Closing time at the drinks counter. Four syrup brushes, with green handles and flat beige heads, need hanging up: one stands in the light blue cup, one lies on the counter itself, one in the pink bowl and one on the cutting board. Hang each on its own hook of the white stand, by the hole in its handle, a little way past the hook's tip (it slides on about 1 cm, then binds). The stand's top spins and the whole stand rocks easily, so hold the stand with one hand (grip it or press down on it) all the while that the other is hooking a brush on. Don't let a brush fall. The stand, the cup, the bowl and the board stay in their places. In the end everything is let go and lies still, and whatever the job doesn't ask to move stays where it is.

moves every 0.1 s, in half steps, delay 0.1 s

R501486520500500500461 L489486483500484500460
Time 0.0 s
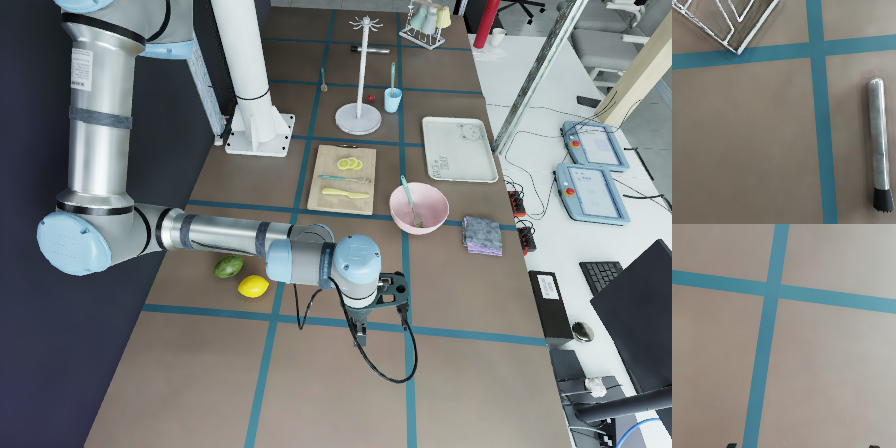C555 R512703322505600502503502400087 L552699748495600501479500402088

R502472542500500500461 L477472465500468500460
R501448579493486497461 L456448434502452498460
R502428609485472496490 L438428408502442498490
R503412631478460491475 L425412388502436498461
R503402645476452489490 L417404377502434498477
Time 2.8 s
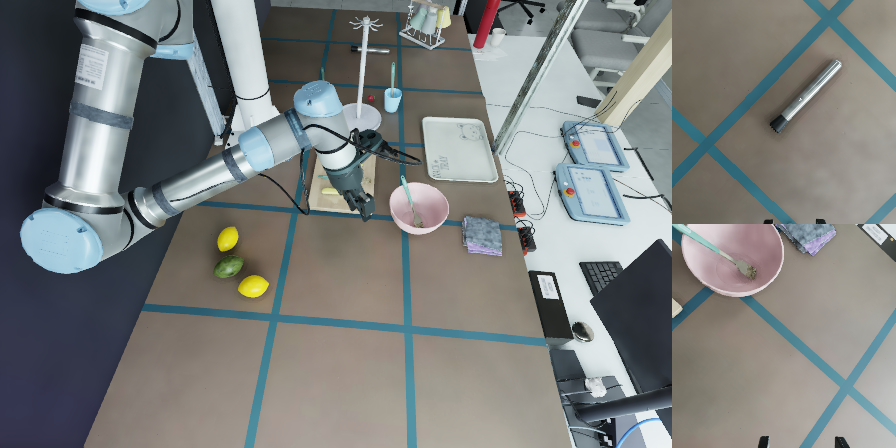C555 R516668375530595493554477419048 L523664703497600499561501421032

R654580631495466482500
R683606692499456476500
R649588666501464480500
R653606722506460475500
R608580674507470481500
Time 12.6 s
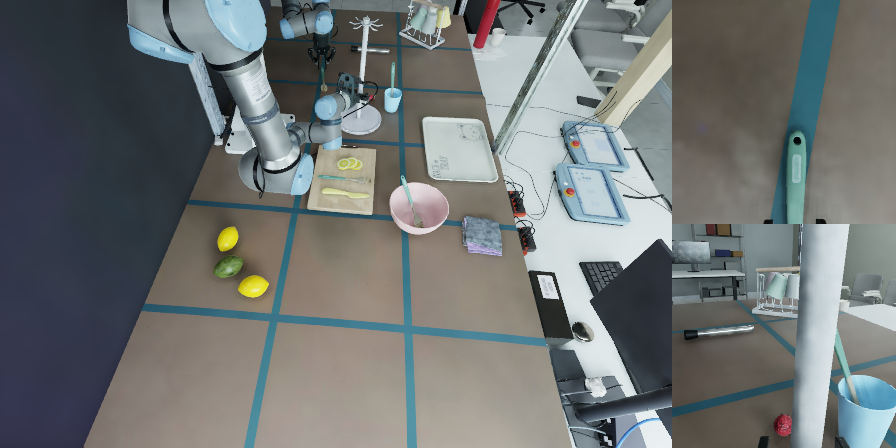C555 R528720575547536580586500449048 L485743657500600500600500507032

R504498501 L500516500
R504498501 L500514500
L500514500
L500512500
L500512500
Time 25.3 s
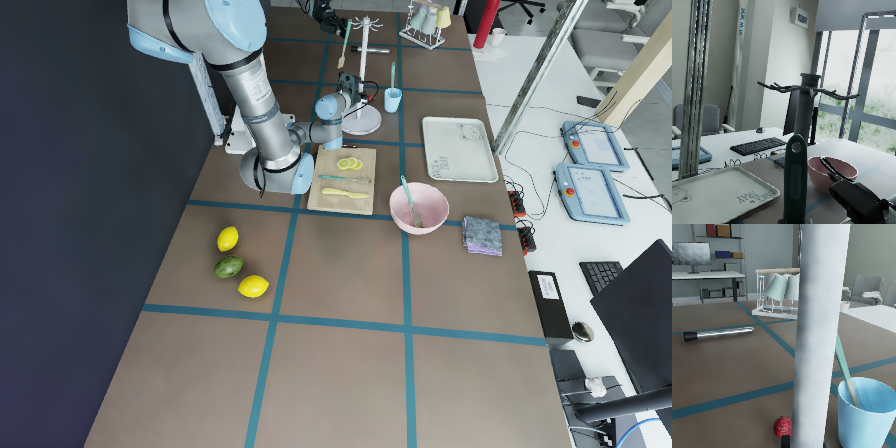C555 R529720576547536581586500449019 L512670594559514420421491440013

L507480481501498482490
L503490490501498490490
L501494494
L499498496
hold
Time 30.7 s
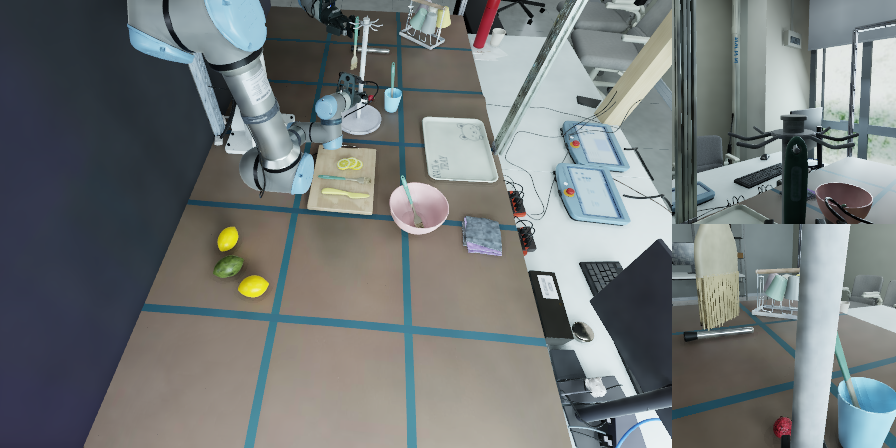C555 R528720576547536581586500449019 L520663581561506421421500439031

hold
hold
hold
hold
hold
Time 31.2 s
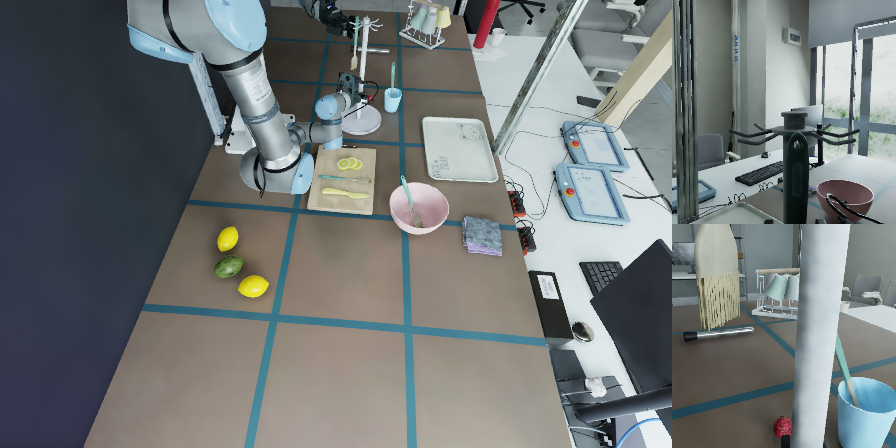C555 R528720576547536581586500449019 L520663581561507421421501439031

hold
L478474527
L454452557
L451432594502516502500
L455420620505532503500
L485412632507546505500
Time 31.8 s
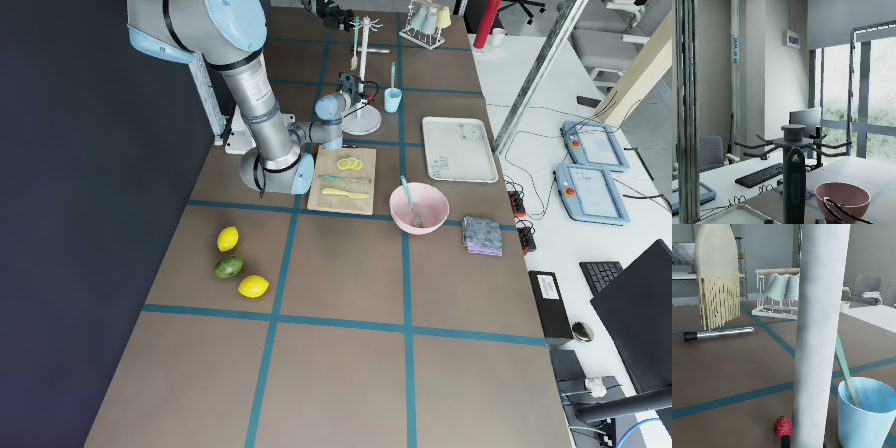C555 R528720576547536581586500449019 L516659587559507420420501441031

L510406638509556505500
L542406633511560505500
L563408628513562504500
L557436601513548504500
L543458573510532503500
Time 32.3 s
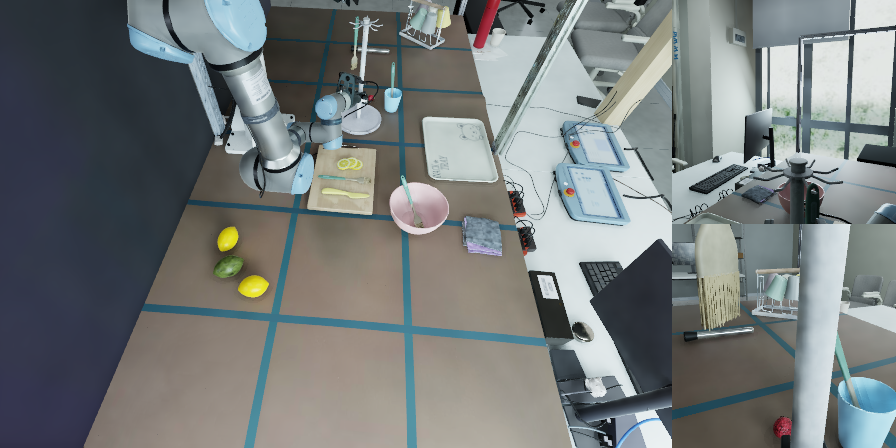C555 R528720576547536581586500449019 L518644605535510407406500465031

L529478548508520503500
L516490528504510501500
L508498515
L505500507
L503502504
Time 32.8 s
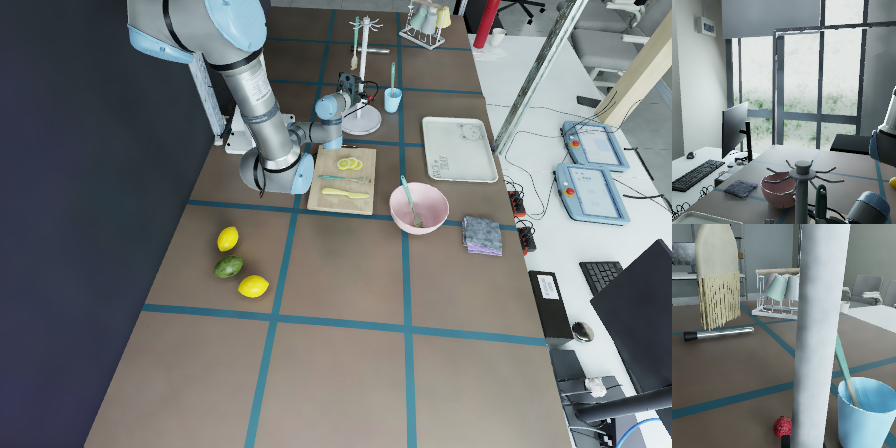C555 R528720576547536581586500449019 L522640612524514404403501476031

hold
hold
hold
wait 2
L504506499
L514524498
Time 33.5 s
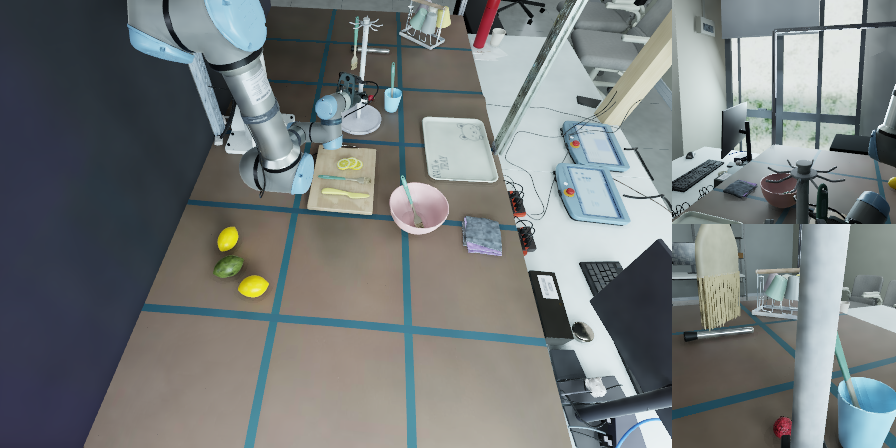C555 R528720576547536581586500449019 L523640612524514404403501476031

L532550499502502500500
L555582500502506500500
L575612501502508500500
L592642507502510500500
L607666515500512500500
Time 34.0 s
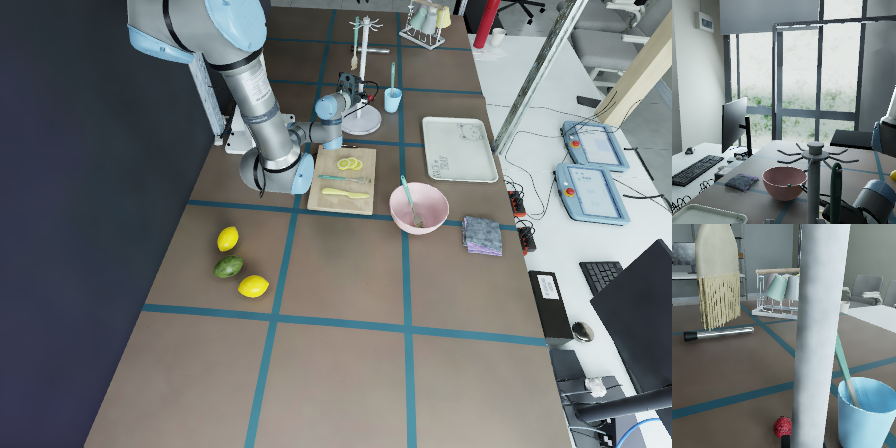C555 R528720576547536581586500449019 L529649612522515404403500478031

L615686524500514502500
L618700533502516502500
L617706544502516502500
L611708553502516500500
L604702560502516500500
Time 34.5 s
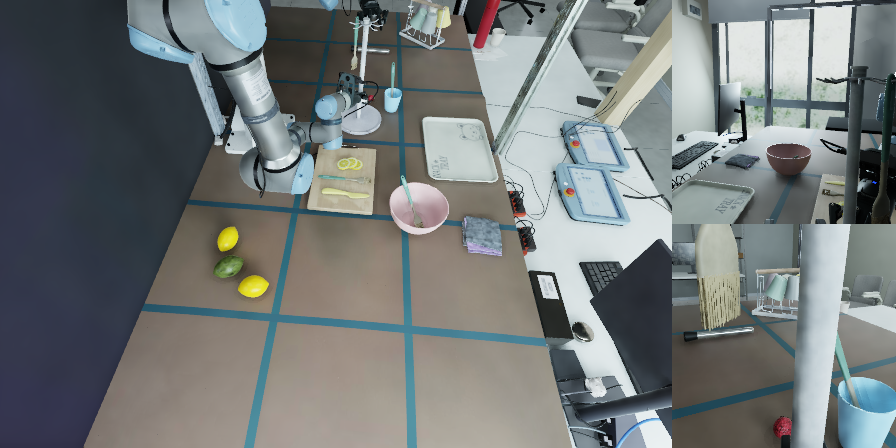C555 R528720576547536581586500449019 L545677616515515402401500485031

L592692565502514500500
L580676567502514500500
L566656567502512500500
L553632561502512500500
L540604553502510500500
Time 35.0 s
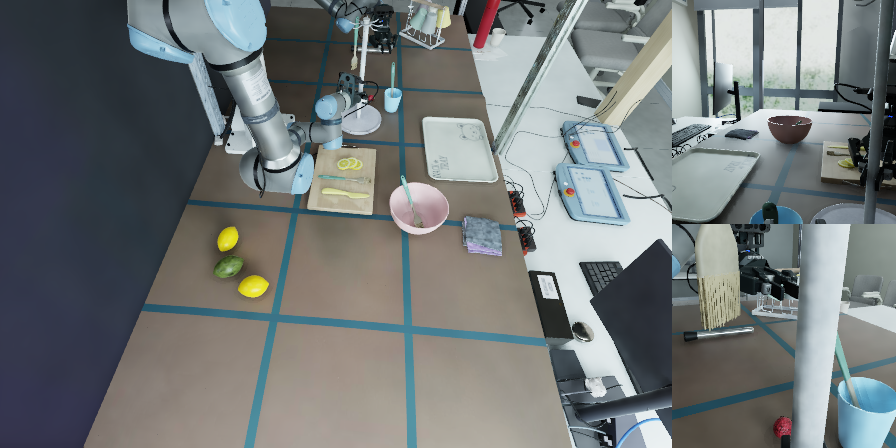C555 R528720576547536581586500449019 L559706626508517402400500492031

L528574538502508500500
L518546526
L512524514
L507510507
L505504503
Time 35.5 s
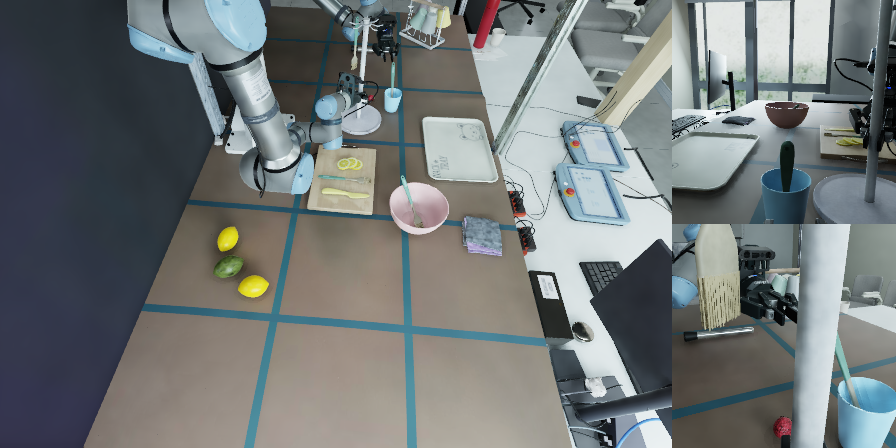C555 R528720576547536581586500449019 L563717631504517402400500496031

hold
hold
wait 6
L503502481494500499500
L511510440481500497500
L516520387463502497500
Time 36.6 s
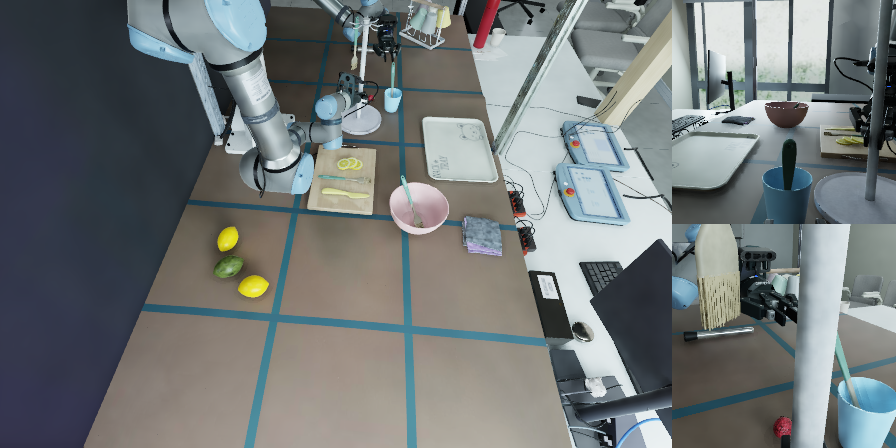C555 R528720576547536581586500449019 L563717631504517401400500496031

L511528341449502497500
L505528323441502498500
L498524345446502502500
L494516390460502502500
L492510432476502501500
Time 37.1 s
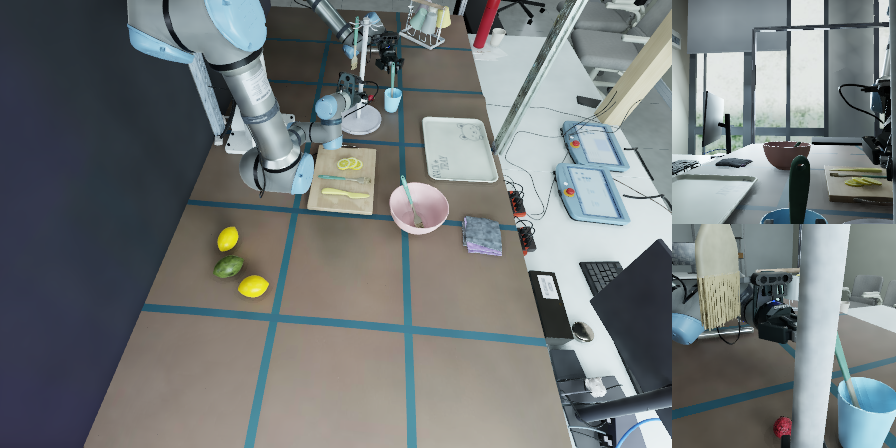C555 R528720576547536581586500449019 L566720610503493400400501497031

L493506465486500502500
L495504482
L497504490
L497504494
L497504496
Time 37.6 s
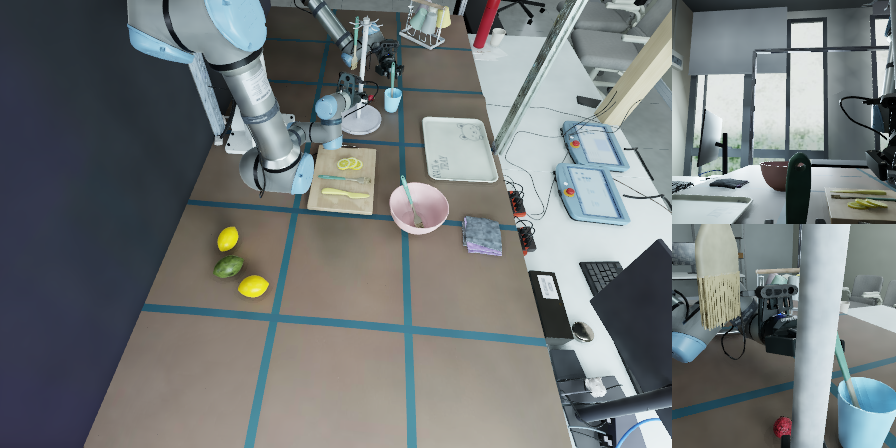C555 R528720576547536581586500449019 L565721604503485401400500497031

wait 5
L500498498
L501500496
L501498492
L501498490
L500498488
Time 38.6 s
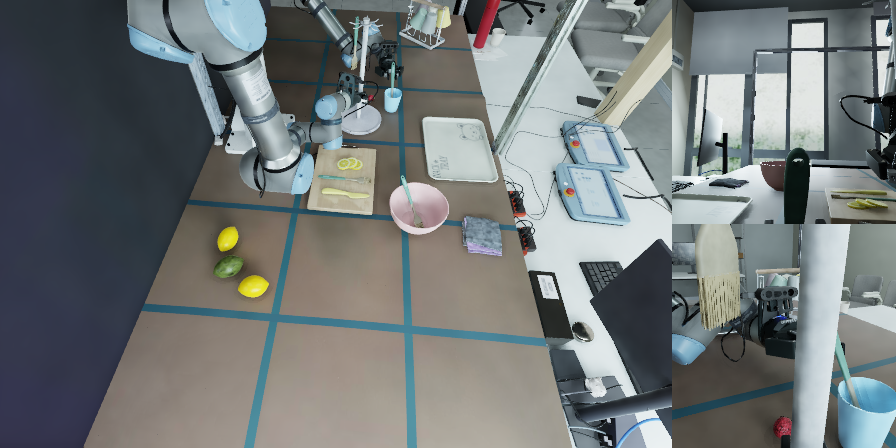C555 R528720576547536581586500449019 L565721604503485401400499497031

L500498486
L500500488
L500498488
L500498488
L501498490
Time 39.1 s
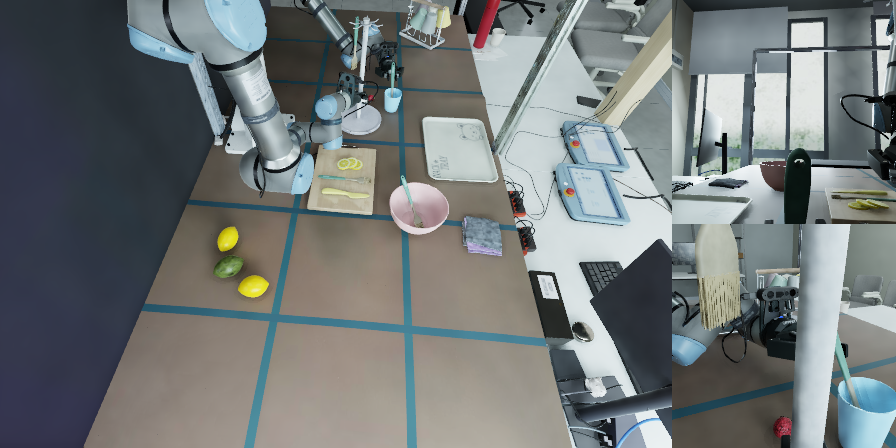C555 R528720576547536581586500449019 L565721602503485401400500497031

L501498490
L501498490
L501498490
L501498490
L501498490
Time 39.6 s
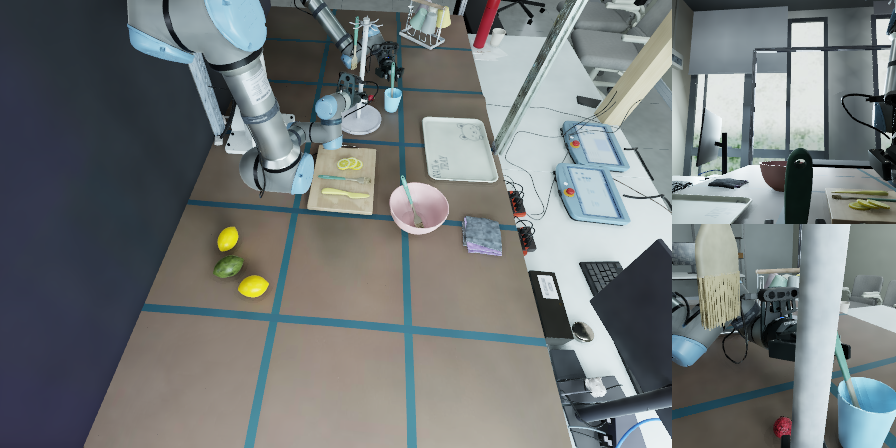C555 R528720576547536581586500449019 L565721601503485401400500497031

L499498490
L499498490500500500469
L499498492500500500469
L499498494500500500469
hold
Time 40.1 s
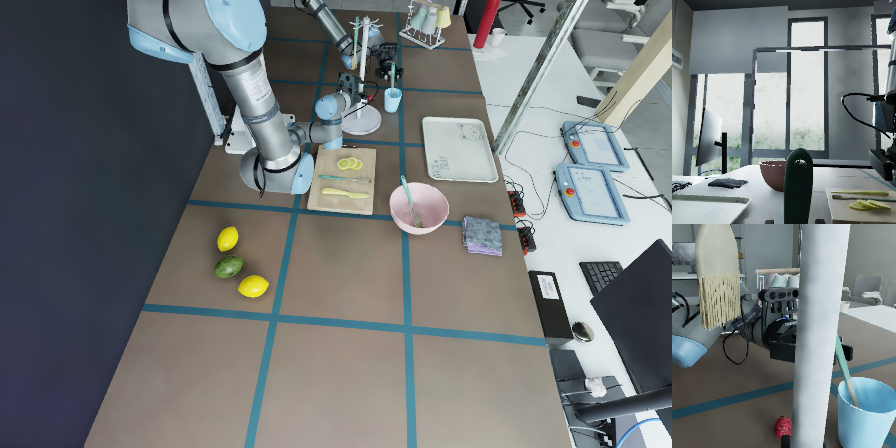C555 R528720576547536581586500449019 L565721600503485401400500497023

L500498498500502500485
L500498498500502500486
L500500498500502500486
L500500500500500500486
hold
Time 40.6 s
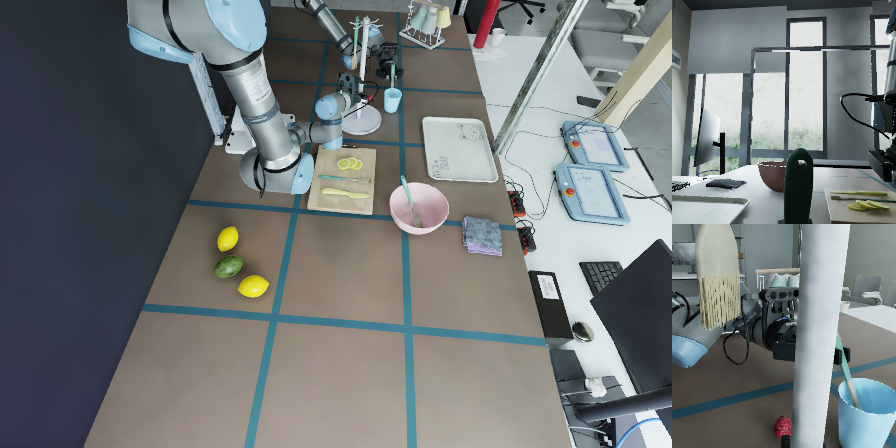C555 R528720576547536581586500449019 L564721599503485401400499497014

L503500504
L503500504
L503500504
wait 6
L499462506
L498424514
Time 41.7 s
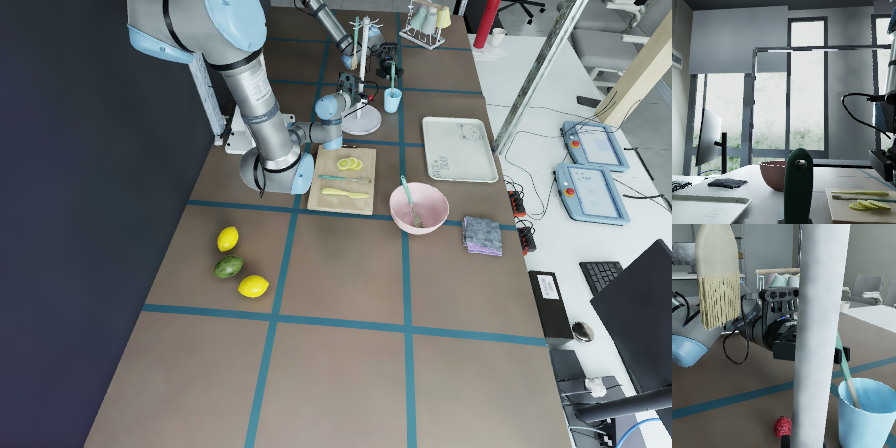C555 R528720576547536581586500449019 L565721599503485401400500497014

L499388520
L498364527
L498352529
L498346531
L484372518508500499490
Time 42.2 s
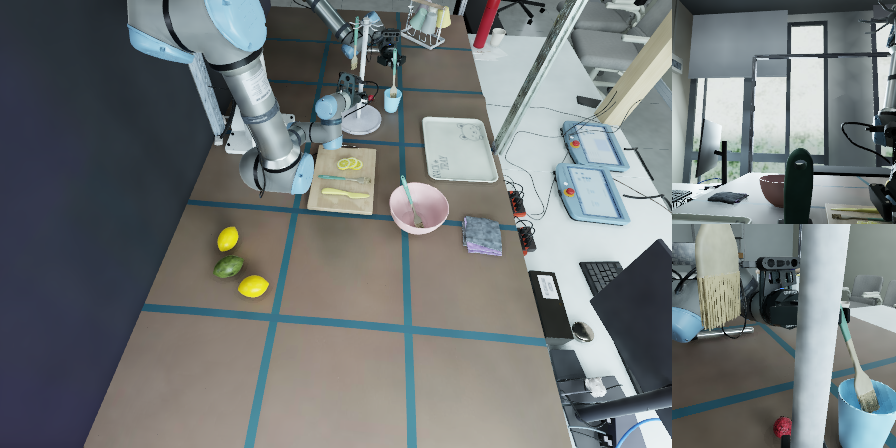C555 R528720576547536581586500449019 L565705602503485401400500497014

L471400506516500500490
L457426494522502501490
L447444485526502500490
L443452482529502502490
L443458480531500502490
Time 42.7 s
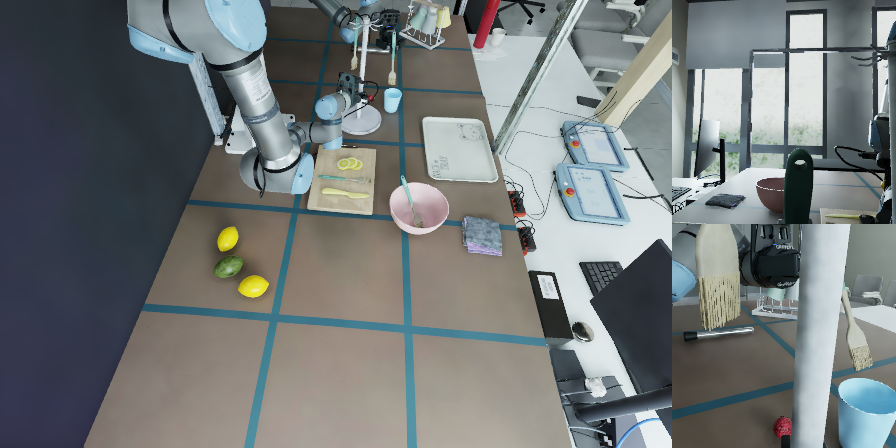C555 R528720576547536581586500449019 L561690603503493400400500497014

L441460480533500501490
L441460480533500501490
L441460480533500501490
L441460480533500501490
L441462480531500502490
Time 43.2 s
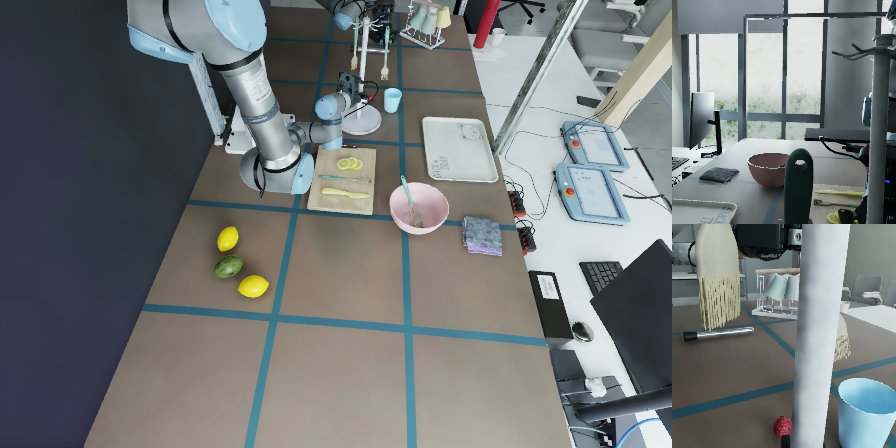C555 R528720576547536581586500449019 L552684600503509400400500497014

L441462480531502502490
L441462480531502502490
L440460478533502501490
L440460478532502499490
L440460478532500499490
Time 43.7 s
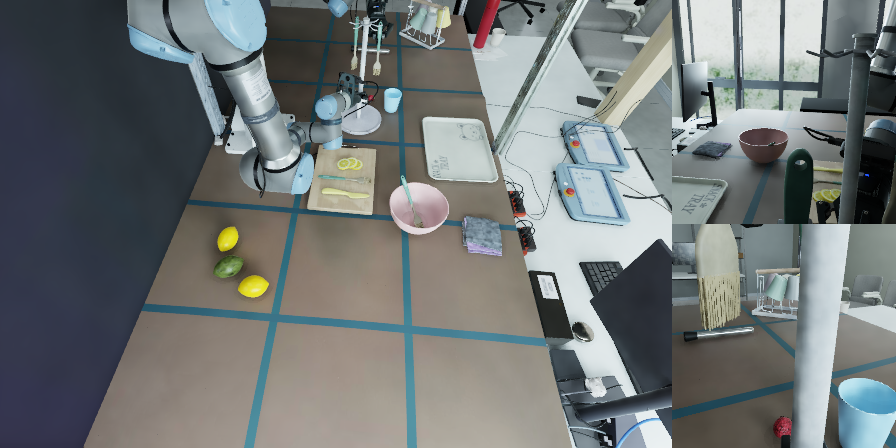C555 R528720576547536581586500449019 L544678597503525403400500497014

L440460478530500500490
L440460478531500502490
L440458478531502502490
L440460478531502502490
L453468483524502501490
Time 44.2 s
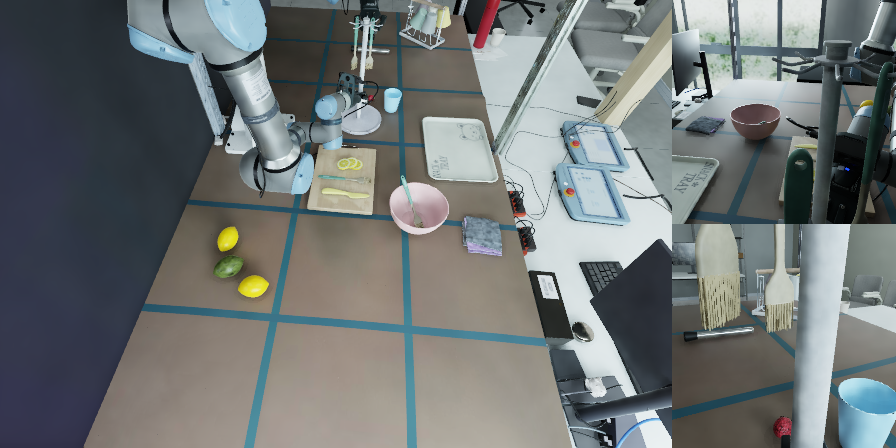C555 R528720576547536581586500449019 L535672594503541409400500497014

L468478488516500502490
L481486493510500501490
L489494495
L493498497
L495498497
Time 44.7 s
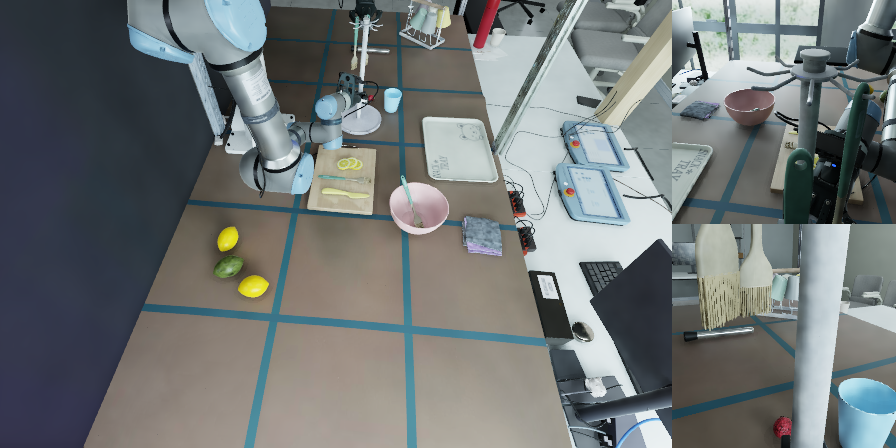C555 R528720576547536581586500449019 L531669592502549413400500497014

hold
hold
hold
hold
hold
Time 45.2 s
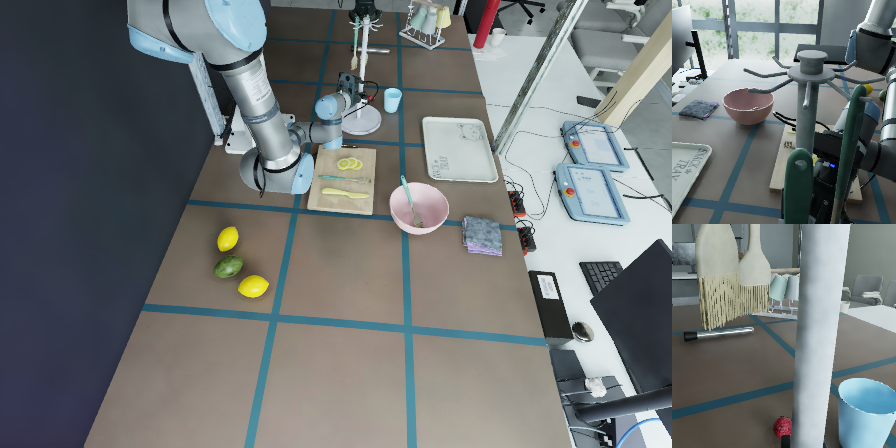C555 R528720576547536581586500449019 L530669592502549413400500497014

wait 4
L503502504
L501494492
L499476468
L496468456
L496468460
L495476468
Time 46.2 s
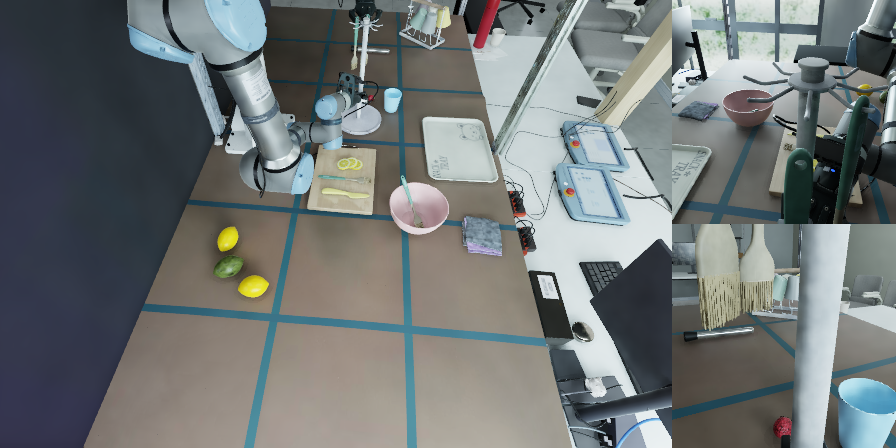C555 R528720576547536581586500449019 L530667590502549413400499497014

L497484482
L498490488
L497494494
L497496496
L497496496
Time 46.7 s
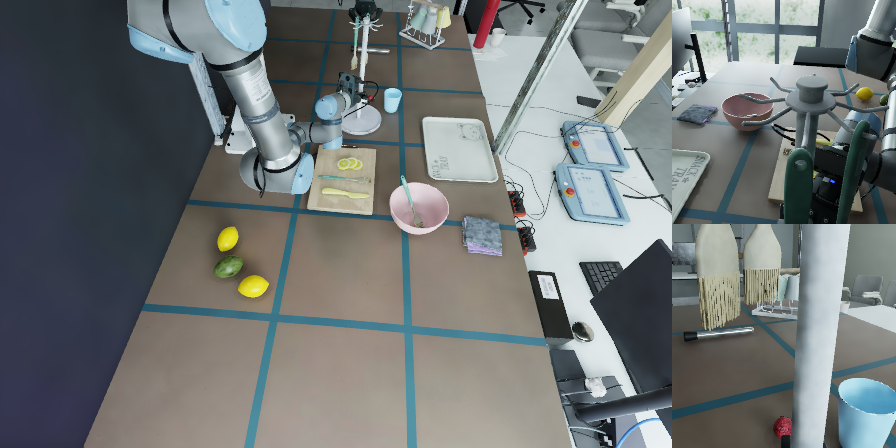C555 R528720576547536581586500449019 L530665587502549413400499497014

hold
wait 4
L502502498
L501502496
L501502492
L501502490
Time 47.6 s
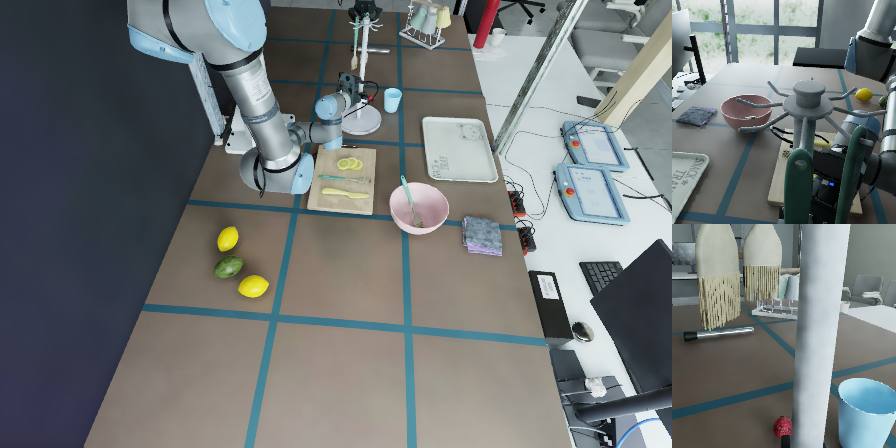C555 R528720576547536581586500449019 L529664586502549413400500498014

L501504492
L501504492
L499504494
L499504494
L499504494
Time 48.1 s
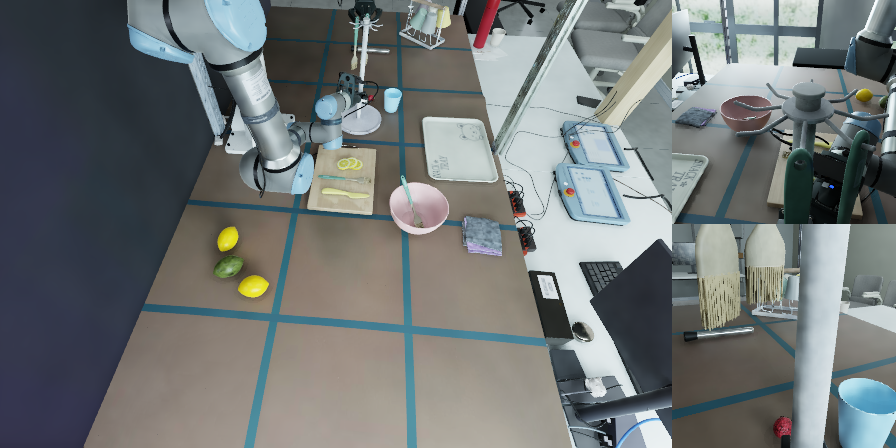C555 R528720576547536581586500449019 L529665585502549413400500498014

L501504494
L501504492
L501504492
L501502492
L501502494
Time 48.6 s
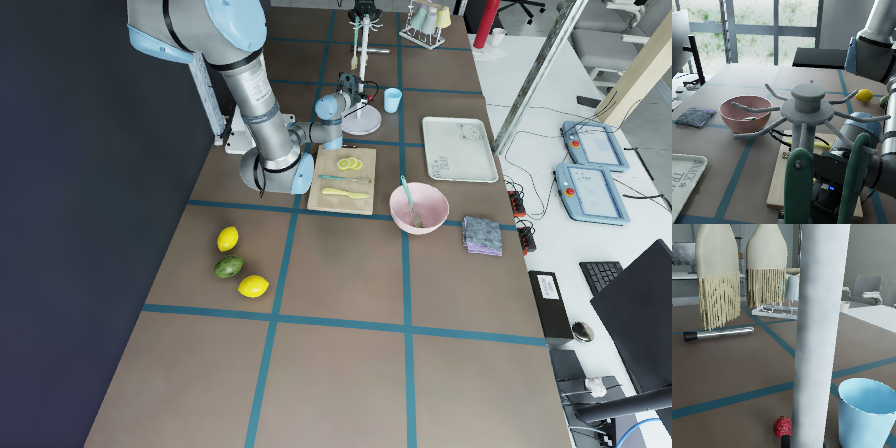C555 R528720576547536581586500449019 L529665584502549413400500498014

L501502494
L501504494
L499504492
L499504492
L499504494
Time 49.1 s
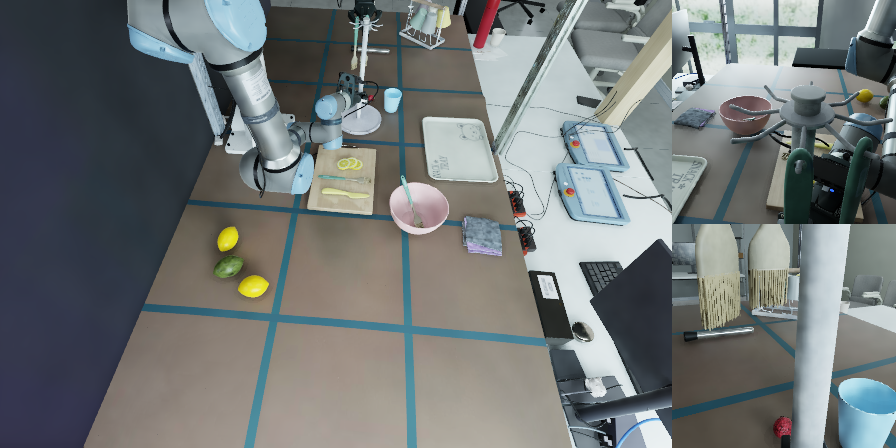C555 R528720576547536581586500449019 L529665583502549413400500498014

L501502496
hold
hold
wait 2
L500502500500500500514
L500502500500500500512
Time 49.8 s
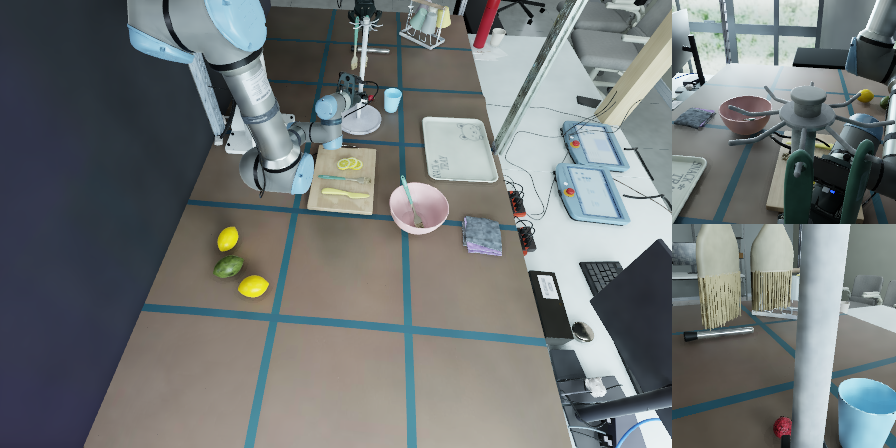C555 R528720576547536581586500449019 L529665582502549413400500497014

L500502500500500500512
L500502500500500500512
hold
hold
hold
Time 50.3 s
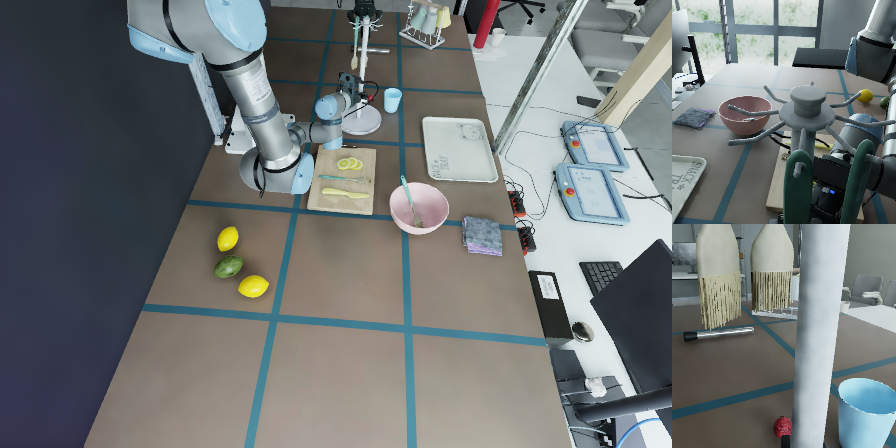C555 R528720576547536581586500449019 L529665582502549413400500497025

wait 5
L499486520
L500474540
L498460559500500500506
L498450573500500500506
L498458559500500500506
L500470542500500500506
L499480524
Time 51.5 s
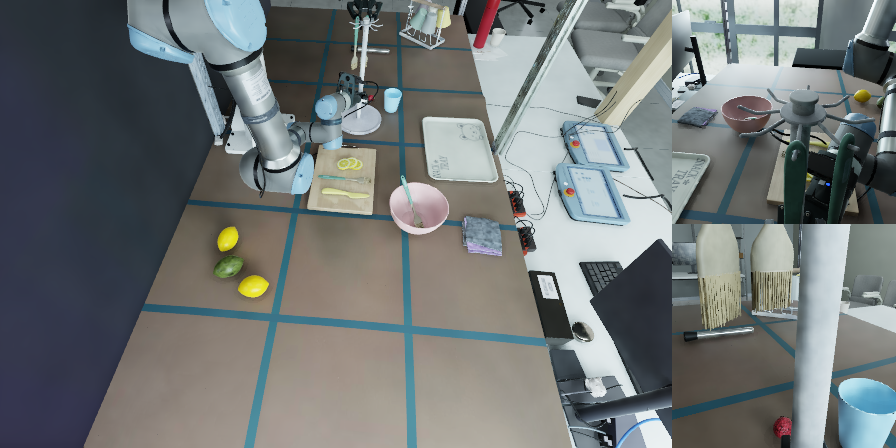C555 R528720576547536581586500449019 L529661590502549413400500497031

L500488512
L501492506
L500494502
hold
hold
